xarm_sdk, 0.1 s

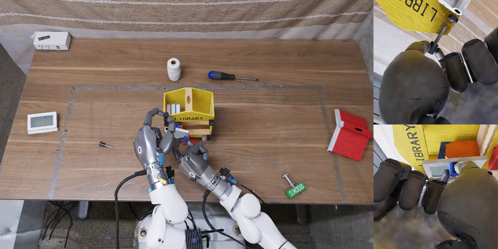R 474 26 137, 97 13 -21, -7 -68 -73, 12, tips -32 -154 229, -29 -171 229, -14 -149 134, 6 -152 126, 27 -156 120. L 506 82 259, 84 -47 -25, 49 87 0, 12, tips -37 155 228, -37 173 227, -9 137 133, 10 139 129, 36 142 125. Camera 108 25 1037, 43 -1 -90, -1 -100 0
right.set_servo_cartesian([474.4, 25.7, 136.5, -106.4, -40.8, -71.3])
right.set_gripper_position(104)
right.move_thumb(-32.4, -154.4, 228.8)
right.move_index(-28.5, -171.3, 228.7)
right.move_middle(-14.3, -149.0, 134.5)
right.move_ring(6.0, -151.6, 125.5)
right.move_little(26.7, -155.6, 120.2)
left.set_servo_cartesian([506.0, 81.8, 258.8, 180.0, 75.5, 150.8])
left.set_gripper_position(105)
left.move_thumb(-36.7, 155.5, 227.9)
left.move_index(-37.5, 173.4, 227.5)
left.move_middle(-9.1, 137.4, 132.6)
left.move_ring(10.2, 139.4, 129.0)
left.move_little(36.1, 142.0, 125.5)

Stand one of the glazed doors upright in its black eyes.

right.set_servo_cartesian([476.4, 26.1, 133.8, -109.4, -40.0, -69.8])
right.set_gripper_position(0)
right.move_thumb(-32.3, -154.5, 228.7)
right.move_index(-28.4, -171.2, 228.6)
left.set_servo_cartesian([505.9, 81.8, 258.8, 179.8, 75.5, 150.6])
left.set_gripper_position(0)
left.move_thumb(-36.8, 155.3, 228.1)
left.move_index(-37.4, 173.3, 227.4)
left.move_middle(-9.1, 137.5, 132.5)
left.move_little(36.1, 142.1, 125.4)
